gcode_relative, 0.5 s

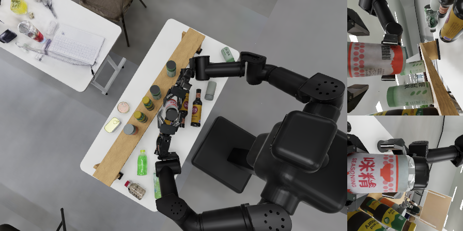R 499 34 201, -7 95 -29, 94 16 29, 62. L 483 50 243, 33 -94 8, 92 34 18, 87. Camera 397 176 1124, 7 -12 -99, -86 -51 0

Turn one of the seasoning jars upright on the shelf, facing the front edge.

T1 G91 G1 X11.4 Y16.8 Z-1.7 A3.2 B-7.2 C-13.7 S40.9
T2 G91 G1 X-20.3 Y55.5 Z-1.9 A-1.9 B3.5 C3.4 S86.6
